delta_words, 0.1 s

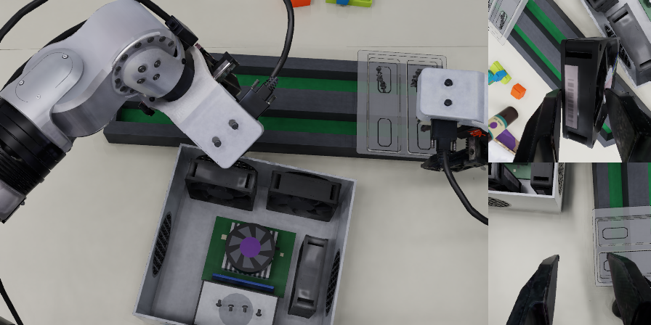R 194 575 231, -46 89 6, 13 0 99, 38. L -24 540 260, 36 92 14, -71 37 -60, 32. Camera 721, 0 94 34, 100 0 0

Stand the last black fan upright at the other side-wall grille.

R right 0 close 1 L left 3 up 3 near 25 tipnear 1 cw 12 tipleft 1 close 32
